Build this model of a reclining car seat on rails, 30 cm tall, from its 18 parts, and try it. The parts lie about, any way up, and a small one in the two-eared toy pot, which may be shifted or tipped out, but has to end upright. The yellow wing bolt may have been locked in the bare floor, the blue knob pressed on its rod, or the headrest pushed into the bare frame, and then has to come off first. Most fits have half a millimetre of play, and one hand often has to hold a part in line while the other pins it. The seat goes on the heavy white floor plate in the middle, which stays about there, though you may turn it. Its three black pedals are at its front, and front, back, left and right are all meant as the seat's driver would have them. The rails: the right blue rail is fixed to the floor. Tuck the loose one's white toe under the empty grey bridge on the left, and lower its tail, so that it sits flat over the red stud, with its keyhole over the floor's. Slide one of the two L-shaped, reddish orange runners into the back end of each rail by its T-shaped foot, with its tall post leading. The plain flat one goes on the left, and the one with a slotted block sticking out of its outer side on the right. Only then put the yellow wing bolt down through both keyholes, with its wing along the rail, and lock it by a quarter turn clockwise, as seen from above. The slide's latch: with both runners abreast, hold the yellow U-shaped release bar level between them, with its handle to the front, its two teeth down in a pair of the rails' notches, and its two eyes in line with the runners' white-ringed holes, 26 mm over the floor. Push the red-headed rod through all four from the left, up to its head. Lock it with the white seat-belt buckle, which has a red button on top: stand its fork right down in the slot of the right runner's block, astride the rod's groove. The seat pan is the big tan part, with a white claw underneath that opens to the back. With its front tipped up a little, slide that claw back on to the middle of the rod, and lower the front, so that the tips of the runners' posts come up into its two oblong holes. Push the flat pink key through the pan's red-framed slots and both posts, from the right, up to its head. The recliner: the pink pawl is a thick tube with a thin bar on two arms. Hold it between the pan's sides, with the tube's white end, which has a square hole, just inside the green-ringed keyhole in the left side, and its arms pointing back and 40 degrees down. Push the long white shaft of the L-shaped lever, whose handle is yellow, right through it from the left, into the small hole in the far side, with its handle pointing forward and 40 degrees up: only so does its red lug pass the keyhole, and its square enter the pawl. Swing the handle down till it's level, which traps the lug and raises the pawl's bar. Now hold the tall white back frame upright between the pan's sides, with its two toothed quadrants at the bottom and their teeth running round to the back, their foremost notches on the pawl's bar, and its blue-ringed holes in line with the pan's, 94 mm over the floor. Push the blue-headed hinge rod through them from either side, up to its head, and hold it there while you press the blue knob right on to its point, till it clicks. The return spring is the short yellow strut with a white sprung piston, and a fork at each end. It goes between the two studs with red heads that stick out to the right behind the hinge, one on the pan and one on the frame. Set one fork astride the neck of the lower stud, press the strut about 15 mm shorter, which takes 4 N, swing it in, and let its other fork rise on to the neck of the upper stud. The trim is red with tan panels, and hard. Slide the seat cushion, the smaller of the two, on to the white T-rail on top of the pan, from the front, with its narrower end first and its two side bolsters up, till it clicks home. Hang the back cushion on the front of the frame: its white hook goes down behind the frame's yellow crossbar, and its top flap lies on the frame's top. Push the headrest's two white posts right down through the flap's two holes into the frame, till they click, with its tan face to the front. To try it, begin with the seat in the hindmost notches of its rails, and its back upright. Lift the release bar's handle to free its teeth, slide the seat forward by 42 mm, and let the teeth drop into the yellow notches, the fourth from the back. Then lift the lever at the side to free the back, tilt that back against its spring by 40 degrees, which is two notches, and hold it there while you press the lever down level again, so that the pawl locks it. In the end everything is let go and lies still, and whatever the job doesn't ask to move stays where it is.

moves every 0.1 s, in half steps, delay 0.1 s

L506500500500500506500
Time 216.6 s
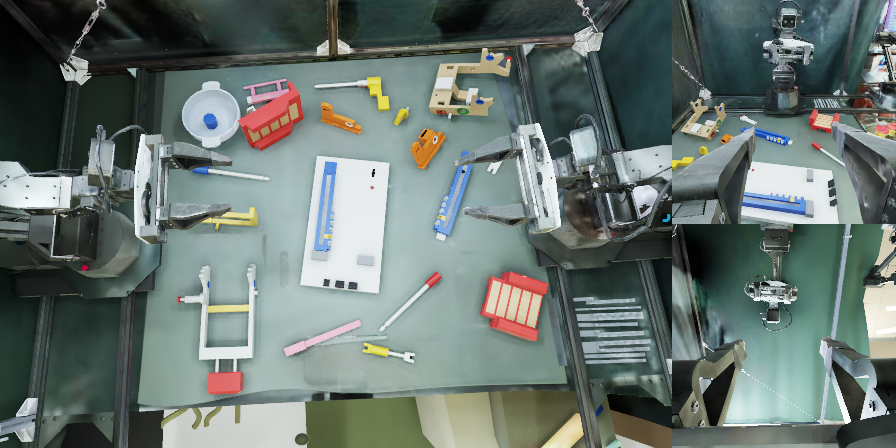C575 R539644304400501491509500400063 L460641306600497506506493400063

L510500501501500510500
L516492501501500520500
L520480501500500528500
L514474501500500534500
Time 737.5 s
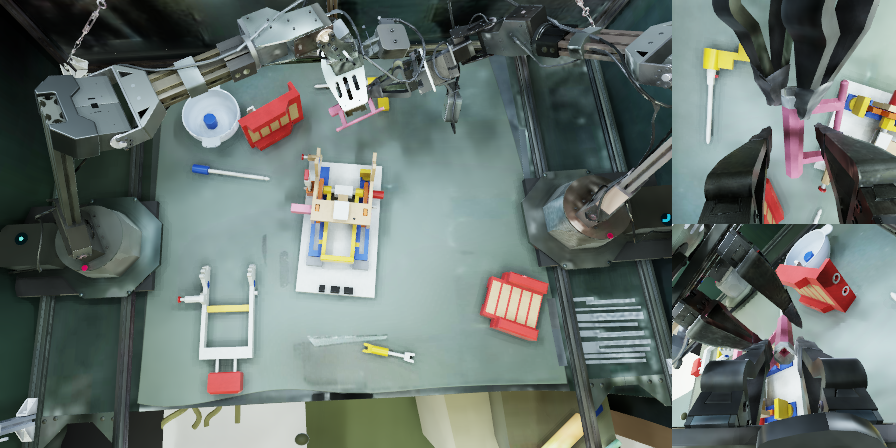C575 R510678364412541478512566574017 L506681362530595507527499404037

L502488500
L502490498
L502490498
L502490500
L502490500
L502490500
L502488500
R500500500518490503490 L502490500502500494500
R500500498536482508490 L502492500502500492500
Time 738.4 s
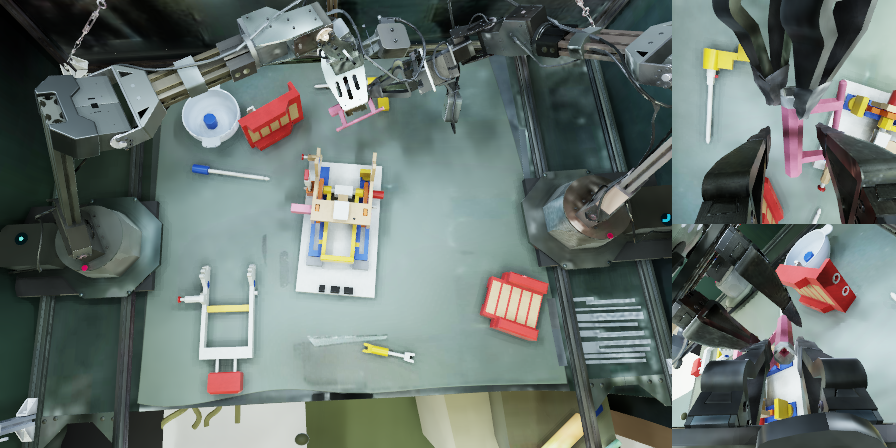C575 R510678364412541477510564576017 L506680362531595507527499404037

R498500498563470516490 L502494498505500488500
R500502500583462521490 L500500498503500486500
R500504502597456526490 L498500496503500484500
R502504502601454526490 L498500496503498484500
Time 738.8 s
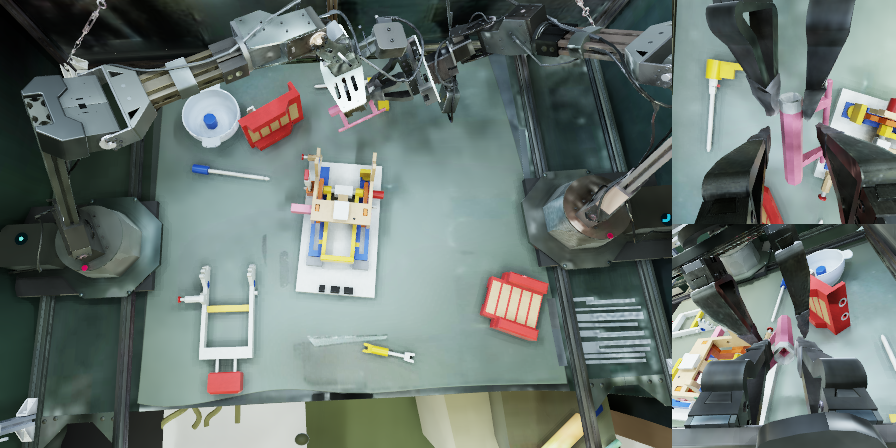C575 R510677363412541476483520597017 L507680362539592509526499403037

R500502504601454526490 L498500500505498482500
R502502506603454526490 L496502500505498482500
R502504504605452527490 L496504500503500484500
R502504506605452527490 L496504500503498484500
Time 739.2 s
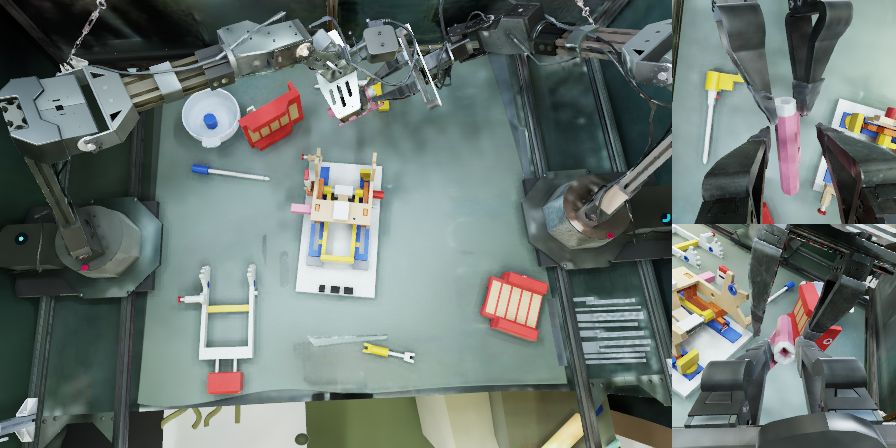C575 R509677362412540475457454578017 L508680361548587512525499403037

R501504508601454526490 L496504500503498484500
R501502508597456526490 L494504502503498484500
R503504508585462523490 L494506504503498484500
R503500508575468521490 L496506500503498484500
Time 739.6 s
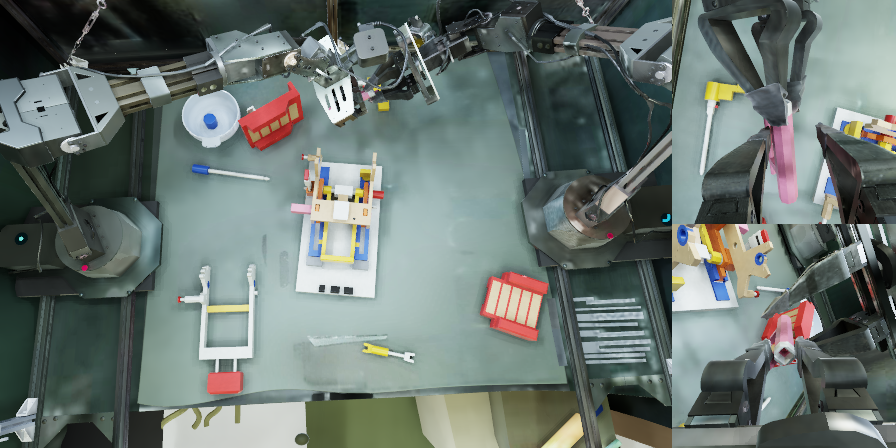C575 R509677362412540474454414522017 L508680360557581514525498403037

R503502508553478513490 L496508500503498484500
R503500508537486510490 L496506500503498484500
R501500508522494505490 L496508498503498484500
R501498510510498503490 L496510498503498484500
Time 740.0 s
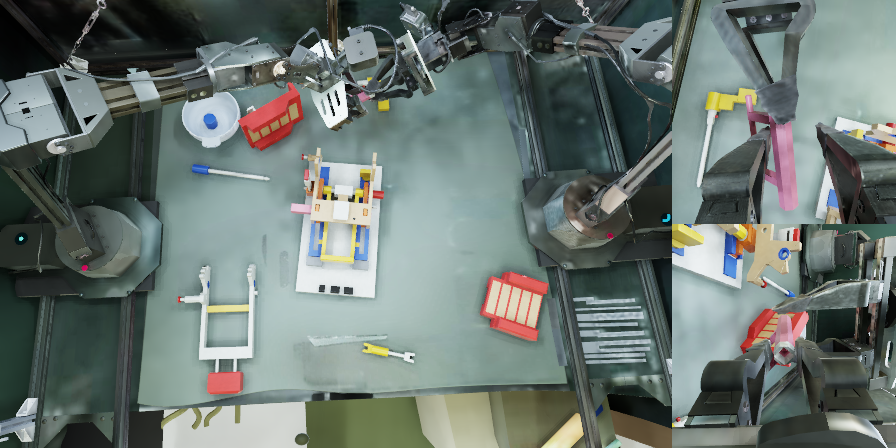C575 R510678362413541474459409495017 L509681360565574516525499403037

R501498508 L496510498501498488500
R501498508 L496508500501498490500
R501498508 L494508500
R501498508 L494508500
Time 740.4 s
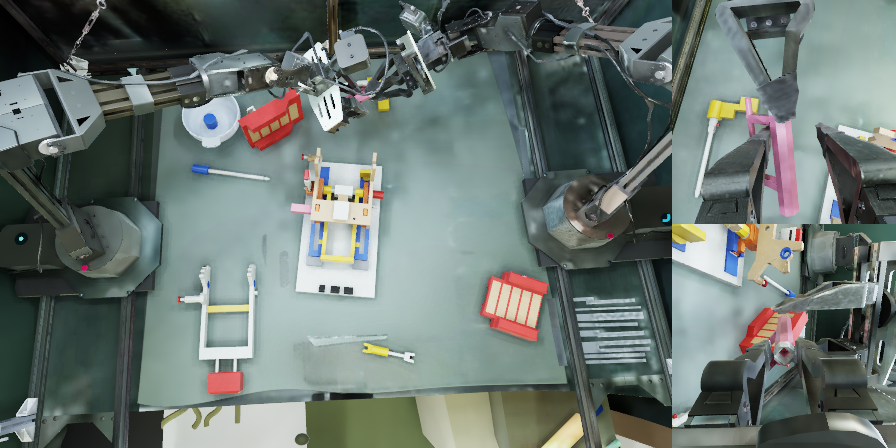C575 R510678362413541473459409494017 L509681360570569517525499403037

R501498508 L492510498
R501498508 L494508498
R501500508 L494510498
R501498508 L492510498
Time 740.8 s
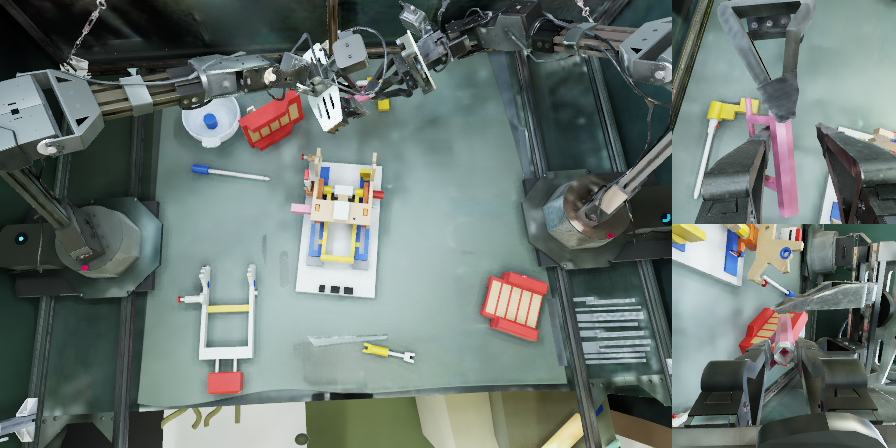C575 R510678362413541473459409494017 L509681360571569517525499403037

R501498508 L492510498
R501498508 L492508500
R502500506 L494508498
R501500508 L494510498
R502500506 L494510498
R502498506 L494508498
R502500506 L494508498
R501500508 L492508500
R502500506 L490510501498498504500
R501500508 L488510503496498506500
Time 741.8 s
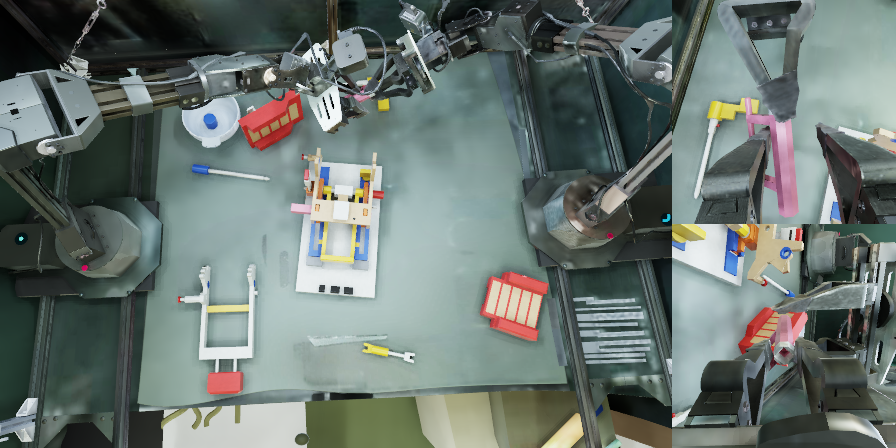C575 R510678362413541473459409493017 L509681360570569517525499403037

R504500506 L486508507496498506500
R504500506 L487504509496498504500
R502500506 L489500511496498504500
R502500506 L491498513
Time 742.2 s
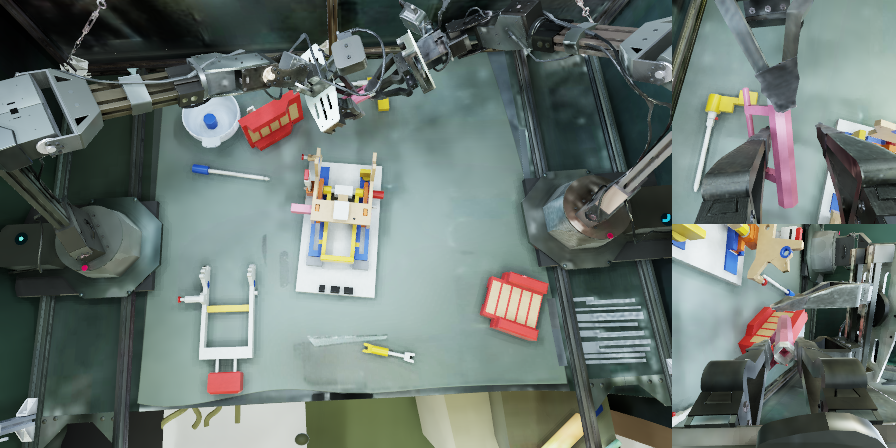C575 R510677362413541474459409494017 L507682360568572516525498403037

L493496514
R502500504 L495496512
R502500504 L497496510
L500496506
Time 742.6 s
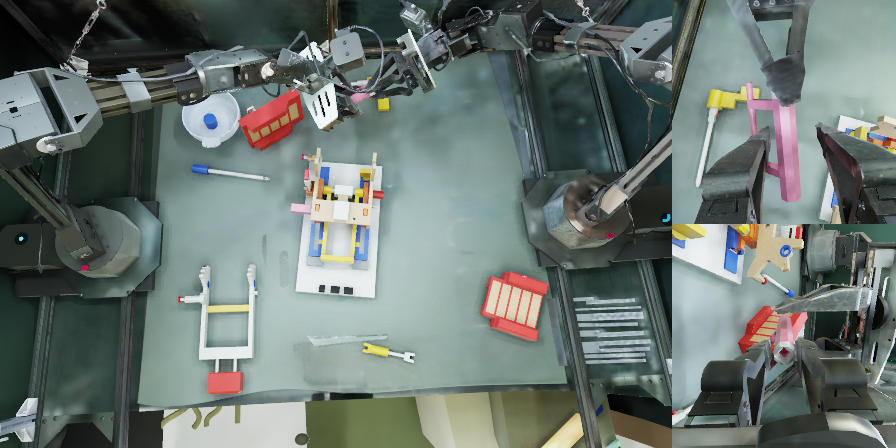C575 R510677362412541474459409493017 L506682361567572515525497403037

L500496508
L500496506
L500496508
L500496508
L500496508
L498498508
L500496508
L500498506
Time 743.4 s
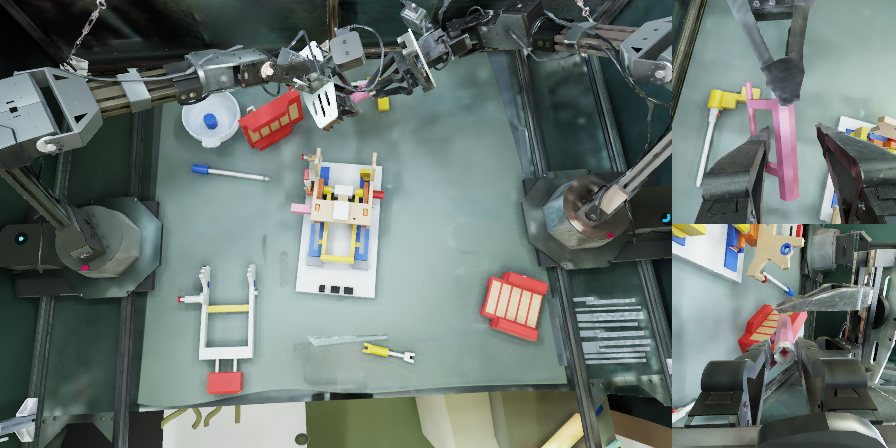C575 R510677363412541474460409493017 L506682362568572516525497403037

L500498504
L500498504
L500498504
hold
L500498504
L500498504
hold
L500496502
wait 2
L502498502498498500486
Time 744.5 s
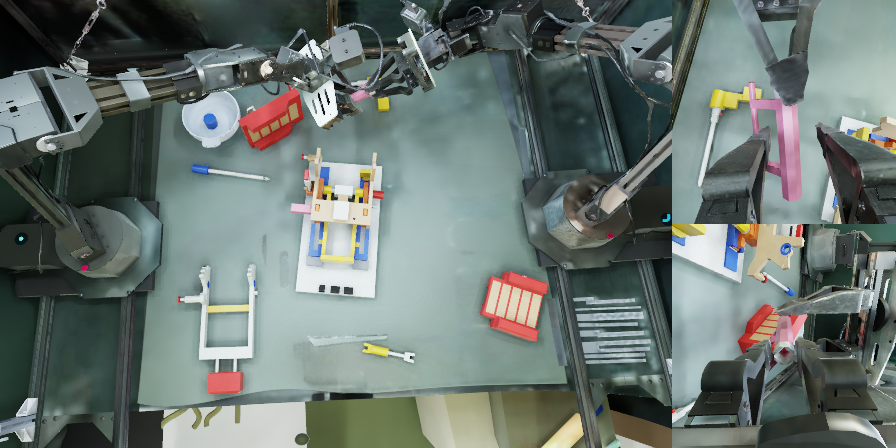C575 R510677363412541474460409493017 L506682362568572516526497403037

L502498504498498500486
L500498506500500502492
L500498506
L500504504
